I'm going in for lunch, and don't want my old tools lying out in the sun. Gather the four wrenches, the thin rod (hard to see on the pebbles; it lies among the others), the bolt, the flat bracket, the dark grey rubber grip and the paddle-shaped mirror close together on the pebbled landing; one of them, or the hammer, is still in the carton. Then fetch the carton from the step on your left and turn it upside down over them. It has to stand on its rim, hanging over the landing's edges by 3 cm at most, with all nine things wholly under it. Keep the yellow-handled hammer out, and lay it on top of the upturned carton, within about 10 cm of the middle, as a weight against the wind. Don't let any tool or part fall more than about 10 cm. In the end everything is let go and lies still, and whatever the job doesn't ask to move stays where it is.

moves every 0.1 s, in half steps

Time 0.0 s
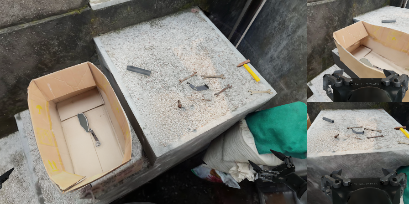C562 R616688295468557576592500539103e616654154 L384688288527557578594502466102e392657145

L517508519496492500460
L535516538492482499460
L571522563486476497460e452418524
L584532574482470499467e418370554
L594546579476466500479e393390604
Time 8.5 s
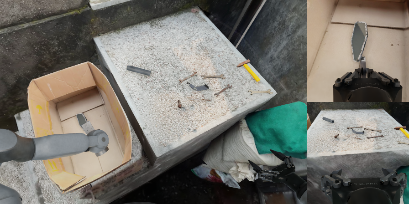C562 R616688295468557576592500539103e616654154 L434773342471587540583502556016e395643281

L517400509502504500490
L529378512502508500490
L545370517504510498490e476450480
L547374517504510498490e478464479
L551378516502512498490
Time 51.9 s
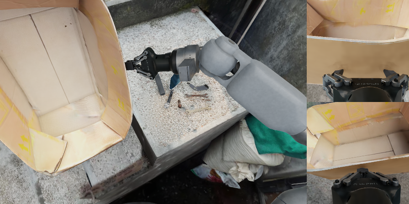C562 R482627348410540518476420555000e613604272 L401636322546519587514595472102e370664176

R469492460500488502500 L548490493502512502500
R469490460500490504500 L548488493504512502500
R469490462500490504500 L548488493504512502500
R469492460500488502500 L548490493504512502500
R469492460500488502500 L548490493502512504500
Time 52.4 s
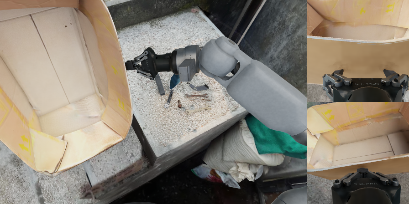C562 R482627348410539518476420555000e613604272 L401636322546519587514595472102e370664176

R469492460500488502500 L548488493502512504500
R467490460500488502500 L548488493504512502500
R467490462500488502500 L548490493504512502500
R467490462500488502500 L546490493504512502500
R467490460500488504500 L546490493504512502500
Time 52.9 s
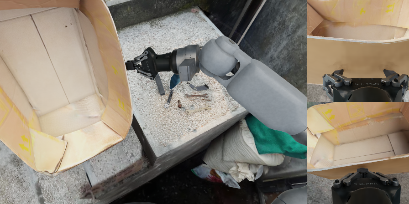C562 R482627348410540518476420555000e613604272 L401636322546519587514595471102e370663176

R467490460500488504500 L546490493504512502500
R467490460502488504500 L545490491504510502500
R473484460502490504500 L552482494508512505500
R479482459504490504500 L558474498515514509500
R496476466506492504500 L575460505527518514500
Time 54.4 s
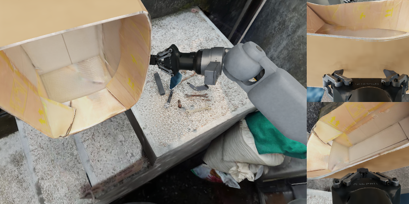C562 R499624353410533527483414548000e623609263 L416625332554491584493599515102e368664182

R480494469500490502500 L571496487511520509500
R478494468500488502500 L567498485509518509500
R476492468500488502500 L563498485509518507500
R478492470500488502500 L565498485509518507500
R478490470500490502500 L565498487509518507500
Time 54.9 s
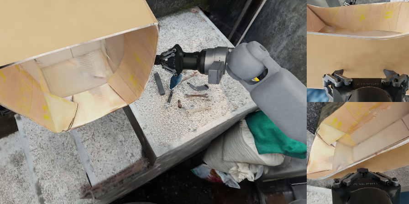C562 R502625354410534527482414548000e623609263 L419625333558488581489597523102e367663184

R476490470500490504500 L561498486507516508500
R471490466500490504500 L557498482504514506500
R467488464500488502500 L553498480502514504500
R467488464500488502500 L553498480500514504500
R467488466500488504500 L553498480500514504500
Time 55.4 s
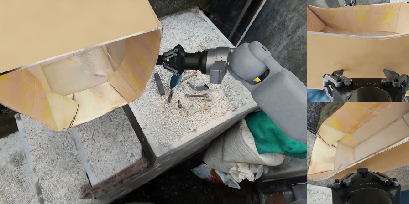C562 R503625354410534527482415549000e624610262 L420625334559487580489596524102e366663185

R465486466500488504500 L551498482502514504500
R465488466502490504500 L551498482502514504500
R465488466502490502500 L551498480500512504500
R465490464500488502500 L551498480500512504500
R465490464500488502500 L551498480502512504500
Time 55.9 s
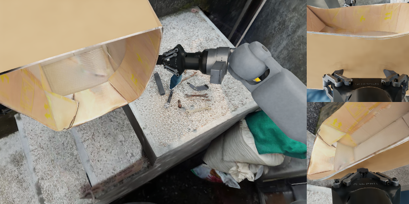C562 R503625354410534527482414549000e624610262 L420625334559487580489596524102e366663185

R465488466500488502500 L551498480502512504500
R465488466502488502500 L551498480500512504500
R465488466502490504500 L551498480500512504500
R465488466502490504500 L551498482502512504500
R465490464500488502500 L551500482502512504500
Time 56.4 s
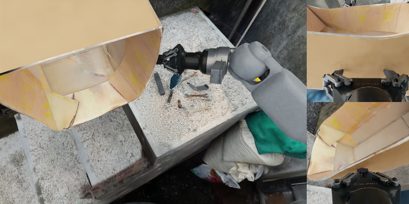C562 R503625354410534527483414549000e624610262 L420624334559487580488596525102e366663185

R465490464500488502500 L551500480500512504500
R465488466500488502500 L551500480500514504500
R470488470500490502500 L557498484507516508500
R476490472500490502500 L563498487511518509500
R486494479500490502500 L576500497519522515500
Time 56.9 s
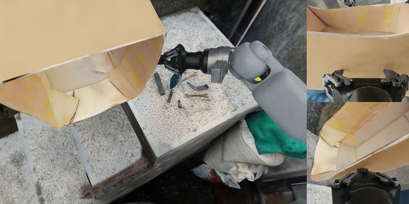C562 R504625355410535527482415549000e624610262 L422624335561484578486594531102e365661188

R497496486500492502500 L586500500525526518500
R497498490498492502500 L586504502526528520500
R480494473498486504500 L567500507525524518500
R480496479498488504500 L561502508525524518500
R485500485498490502500 L564508503526524522500
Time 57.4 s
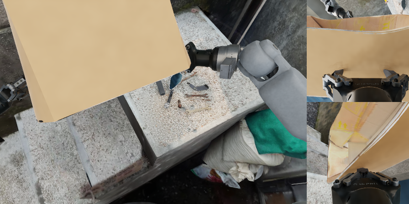C562 R514629361413537532483416552000e625611261 L432625339573479565477582552102e361652199

R470498476498484504500e489502517 L550506504524520520500
R464498477498486504500 L538502503519516517500
R471494482500488504500 L544508497513516515500
R466486476502488504500 L537506491507514510500
R464486477500490504500 L535504491507512508500
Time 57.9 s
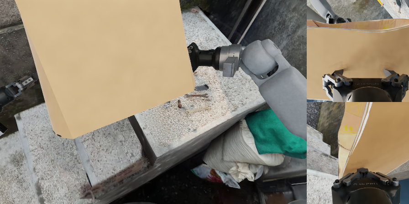C562 R517632364412538530483418554000e625613263 L435625343581479555473569567102e359641209

R464488477500490504500 L537506491507512510500
R466490478500490502500 L539506491507512512500
R464490477500490502500 L537506491507512510500
R464490479500490504500 L535506491507510508500
R466490478500490504500 L535508491507510510500
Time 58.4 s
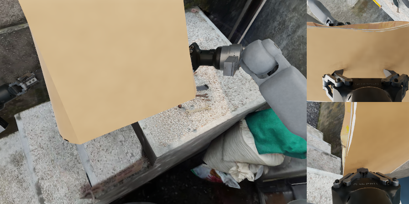C562 R518634365413539530483418555000e625613263 L437626344584481551471563572102e359637213

R464490477500490504500 L535506491505510510500
R462484473502490504500 L531502490502510506500
R460484471502488504500 L529502488500508504500
R460482471502488504500e495504510 L531504486500508502500
R460482471502488504500 L531504486500508502500
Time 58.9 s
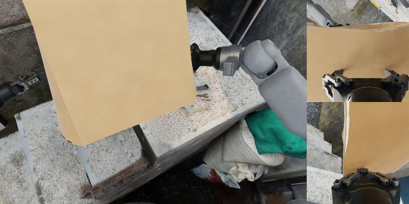C562 R519635366413539530483419556000e625614264 L437627345585482550471561573102e359635215

R460478473502490504500 L531502486500508502500
R462476473502490504500 L533500486500508502500
R462476471502490504500 L533500484500508502500
R460476471502488504500 L531500484500508502500
R460476473502488504500 L531500484500508502500
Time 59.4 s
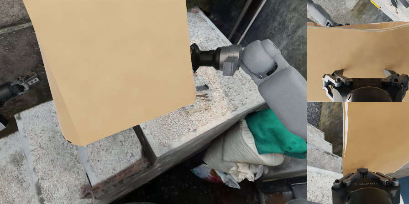C562 R519636366413540530482419556000e625614264 L437627345585481549471561573102e359635215

R460474473504490506500 L531500484500508502500
R460474473504490506500 L531500484500508502500
R462478471502490504500 L533500484500508502500
R462478471502488504500 L531500484500508502500
R460478471502488504500 L531500484500508502500
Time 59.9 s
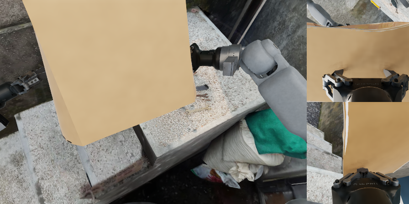C562 R519635366413540530482419556000e625614264 L437627345585481549471561573102e359635215

R460476473502490506500 L531500484500508502500
R460476473502490506500 L531500484500508502500
R460480475502490504500 L535504487503508508500
R462484475500492504500 L541506489507510512500
R467492482498494502500 L548510495513514519500
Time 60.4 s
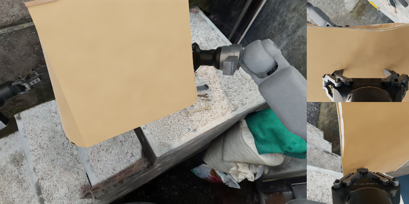C562 R520636367414540532483419557000e625614264 L439627345586483547469557576102e359633217

R469500486496496500500 L548518501518518525500
R469504488496498498500 L548522503520518529500
R467504488496498498500 L544520503520516529500
R465500490496500498500 L542518505522514526500
R467498492496500498500 L540516505522514526500
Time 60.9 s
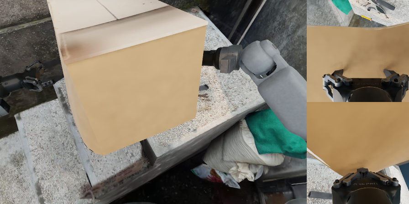C562 R524641371419545537486424563000e624614264 L444631348592495538466536587102e361625227

R465498490496500498500 L540516505520512529500
R467500492494500498500 L538512505520512529500
R465500490494500498500 L536510505520510525500
R461496489496500498500 L536508505518508521500
R459492485496498500500 L534506502513508517500
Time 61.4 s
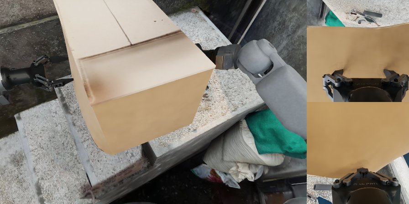C562 R527646377426552543490429570000e623612265 L448637352594512533465513593102e364618234

R457492481498496500500 L532502500511506513500
R454492477498494500500 L530500496511506511500
R454490475498492500500 L530500496509506509500
R454490475498492500500 L530500496509506509500
R452490477498492500500 L530500496509506509500
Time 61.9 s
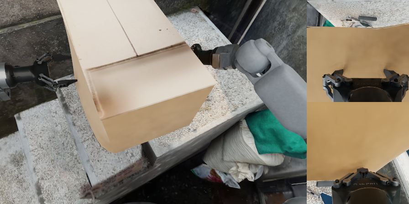C562 R529649378430556545492432573000e622611265 L449639354592518533466502594102e365616236

R452488477498492502500 L530500496507506510500
R452486475500490502500 L528498494504506506500
R450482474500488504500 L526494492504504502500
R448480472502488504500 L524494492
R448480472502488504500 L523496490
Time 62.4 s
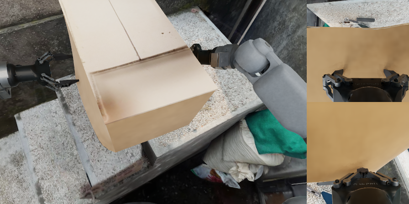C562 R529649379432557546493432573000e622611266 L450640354592520534465499594102e366616236

R448480470502486504500 L523496490
R448480470500486504500 L523496490
R448480470500486504500 L523494490
R448480470502486504500 L523494490
R448480470502486504500 L523494490
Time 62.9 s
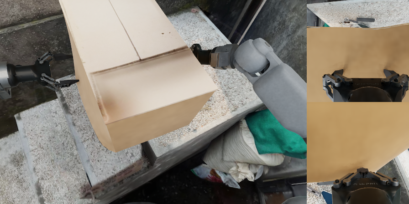C562 R529650379432557546493433574000e622611266 L450640354592520534465499594102e365616236

R448480470502486504500 L523496490
R448480470502486504500 L523496490
R448480470502486504500 L521496490
R448480470502486504500 L521496490
R462486477502488504500 L536502499500506500500
R477492484502488504500 L551508510500508500500
R498500496502490506500 L572514523500510502500
R508506503502492506500 L582516530502510502500
R515510507502492506500 L589518532502510500500
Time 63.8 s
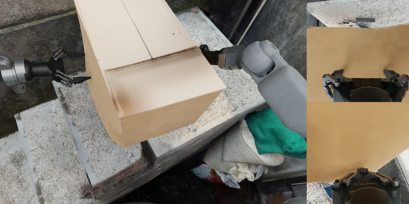C562 R540654384434557548495432573000e623614265 L460644361593521531468499595102e371612247

R513508507502490506500 L589520532502510500500
R513508509502490506500 L589520532502510500500
R511506511502492504500 L591516532502510500500
R511506513502492504500 L591516532502510500500
R511506515502492506500 L593516531502510498500
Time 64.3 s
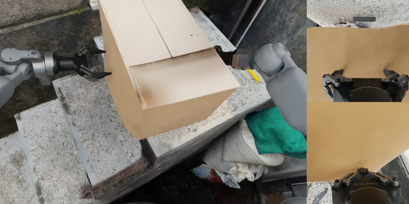C562 R555661390435557550497432574000e624617266 L474651371593522528472498596102e380611261

R509508517502492506500 L593516531502510498500
R509506517502492506500 L591516532502510500500
R508504522502492506500 L591514532502508500500
R508504524504492506500 L593512531502508498500
R508506526504492506500 L594514531502510498500
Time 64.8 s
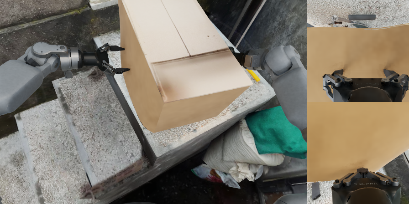C562 R573669399438558553500432574000e622621270 L492659382594524524476498597102e395614277

R506506526503494508500 L593516531502510498500
R504506530505494508500 L593514531502510498500
R504504530504492506500 L592516529502510498500
R500512530504494506500 L588524528500508498500
R494518532507494508500e471540538 L584536526500508498500
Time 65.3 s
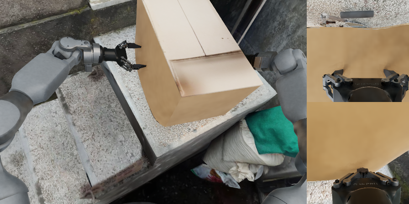C562 R588677405440558555502433574000e618626275 L507665392595524520480498598102e411621289

R476538524507492508500e472548534 L567558513500508496500
R461552519507490508500 L554570502500506496500
R445550510505488508500 L537570491
R440542506505488508500 L535560487
R436526507505488508500 L533544488
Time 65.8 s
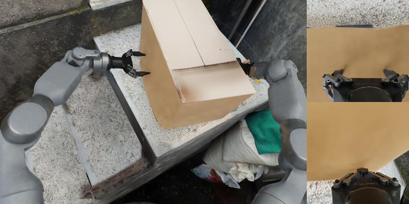C562 R594696407440558555503433574000e614637280 L512683395595524519481498598102e420634294

R436520505505490508500 L533538486
R436498507507490508500 L533516486
R436486503504488506500 L533502484500504496500
R452488499502490504500 L527500486
R466494498500494504500 L519502491500502498500
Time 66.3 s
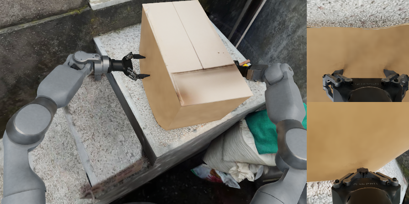C562 R594699408440557556504432574000e614640281 L512687396595524520480497598102e421637295

R478498498500496502500 L512502495
R488500499500498502500 L508504497500500500500
R496502498498498500500 L500504498
R504502500 L494504498
R522502502 L476504496
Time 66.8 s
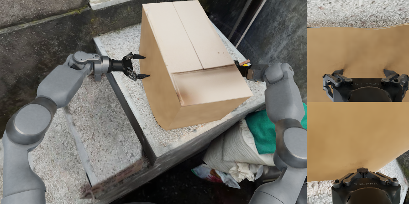C562 R594699408439558555503433574000e612640282 L511687395595523519481497598102e421637294

R538502505 L460504495
R549500511 L453504493
R545496509502508500500 L461502493
R521492507502506504500 L481500493
R506498502e494512502 L496500498
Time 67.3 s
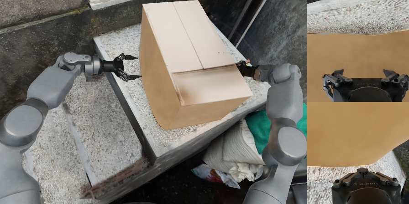C562 R603700409442558557505433574000e608645285 L502687394595524520480497598102e416637293

Re494512502
R494492504
R498496502
hold
hold
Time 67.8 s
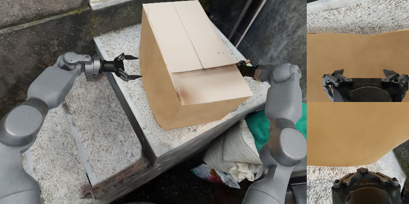C562 R603699409441558557506433574000e609647285 L503687394595524520480497598102e415636293

hold
R512500505499510508540 L485496489
R527500510497522514540 L472492480
R551504512494538525540e555510452 L454488469
R563504513492548531540 L447486458
R565512513490550531535 L440486452
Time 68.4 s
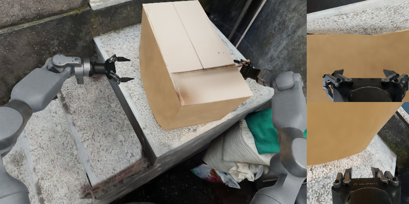C562 R614700413451550572541441569057e617648277 L492684388595523520480497598102e406630288

R559508514492550533524 L442486450
R555506514492548533510 L444486452
R557508512492548533500e528494468 L444484452
R557508512492550533500e524488474 L451486457
R557518508488550529500 L457490463
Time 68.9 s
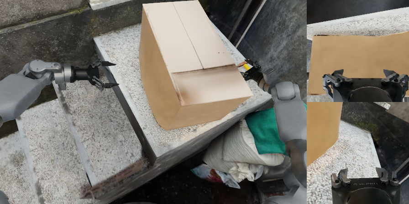C562 R630701417475544586583464542074e624650269 L478680377595523520480497598102e393624279

R559518510490550531500 L480496477
R563518511492548533500 L495500490
R571524509492550533500 L504500496
R573524509492552533500e487494517
R555524508492544529500e486488523
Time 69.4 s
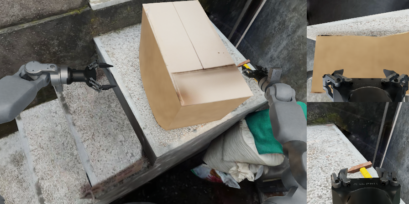C562 R646707419502547588600495500074e624651268 L476680375595523520480497598102e391623277

R550522504491536521500
R528512504497520510500
R510504501
hold
hold
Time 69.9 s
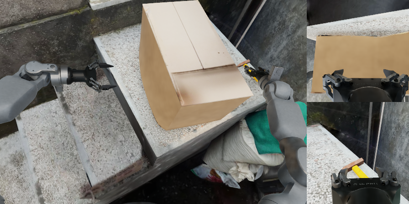C562 R651709420510549586599501488074e622651271 L476680375595523519481497598102e391623277

hold
R501512508
R501524518
R499536514
R502540506
R506536498e483502517
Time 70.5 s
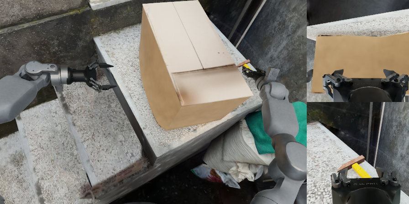C562 R651715422510549587599502488074e617654276 L476680375595523519481497598102e391623277

R502528498e487496515
R502514500498498498460
R502502500498500500460
R500500500500500500460
R492504501498498500460
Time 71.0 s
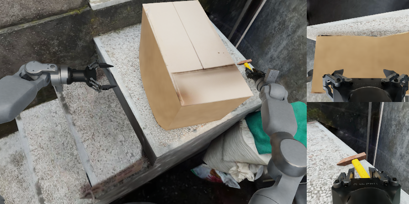C562 R652716423510548587599502487032e616654277 L476680375595523519481497598102e391623277

R492508499498498500464
R494510496498500500473
R494510498498500500481
R494510498498498502481
R494508498498498502481
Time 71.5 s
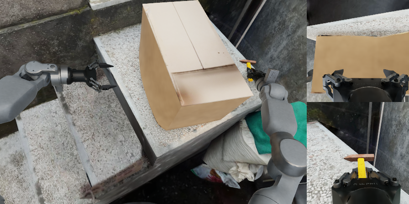C562 R652716423510548587599502488020e616654277 L476680375595523519481497598102e391623277

R494508496
R494510496
R494510498
R494508498
R494508498
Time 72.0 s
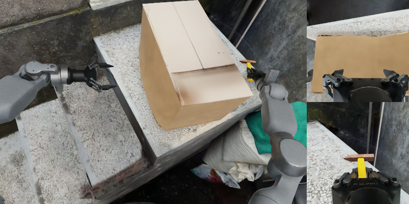C562 R652716423510548587599502488020e615654277 L476680375595523519481497598102e391623277

R494508498
R494508498
R494510496
R494508496
R494508498
R494508498
R494508498
R494486498
